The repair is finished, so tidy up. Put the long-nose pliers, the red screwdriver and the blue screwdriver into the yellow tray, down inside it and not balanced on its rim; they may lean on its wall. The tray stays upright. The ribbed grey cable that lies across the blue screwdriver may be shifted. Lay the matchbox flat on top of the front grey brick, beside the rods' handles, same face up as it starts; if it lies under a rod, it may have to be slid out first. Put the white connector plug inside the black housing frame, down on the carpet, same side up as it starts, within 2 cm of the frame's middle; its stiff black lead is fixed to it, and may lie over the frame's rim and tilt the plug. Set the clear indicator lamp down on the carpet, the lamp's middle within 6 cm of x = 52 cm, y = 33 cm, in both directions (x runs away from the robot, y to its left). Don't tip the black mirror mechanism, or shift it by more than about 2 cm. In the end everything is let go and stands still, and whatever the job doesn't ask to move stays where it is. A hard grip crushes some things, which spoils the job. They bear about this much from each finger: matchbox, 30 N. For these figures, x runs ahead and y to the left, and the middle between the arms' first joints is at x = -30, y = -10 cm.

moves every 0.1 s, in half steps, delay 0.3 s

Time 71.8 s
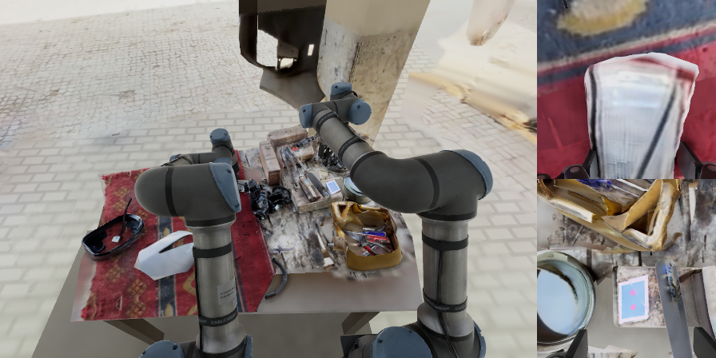C549 R569702447507597475404500473088 L462746454514599500498501600070

L437448536
L449458528
L464470521
L478480513
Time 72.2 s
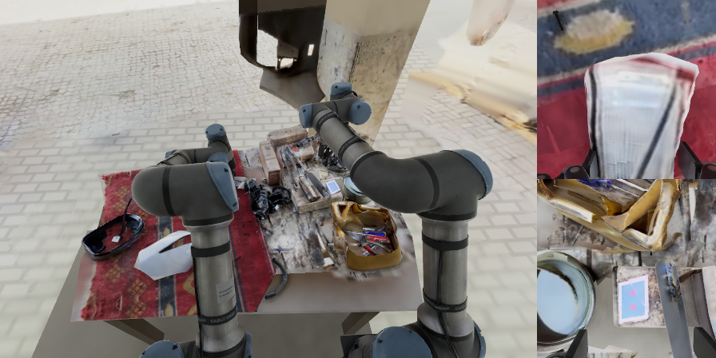C549 R569702447507597475404500473088 L457742457514599500498501600070

L489488508
L493492505
L495494503
L498494502
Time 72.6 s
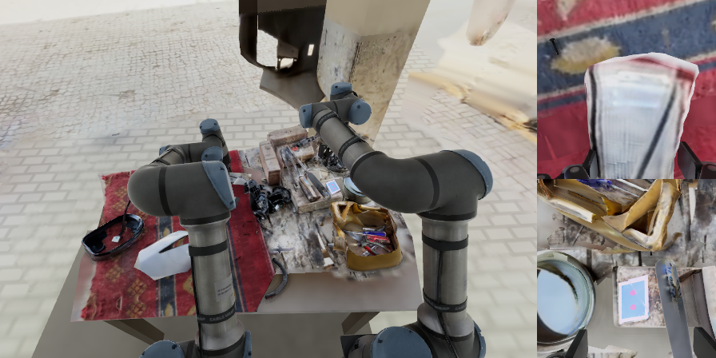C549 R569702447507597475404500473088 L453739459514599500498501600070

L498496502
hold
hold
hold
